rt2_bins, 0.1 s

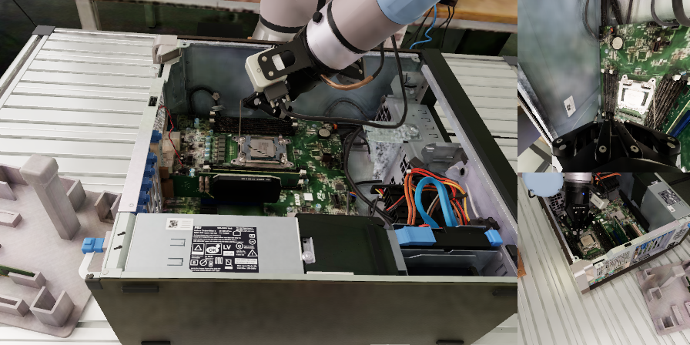R 289 -73 95, -33 -49 -80, 92 1 -39, 1. Camera 810 -105 492, -67 7 -73, 2 100 8

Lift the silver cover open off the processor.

0 128 127 128 128 128 128 255
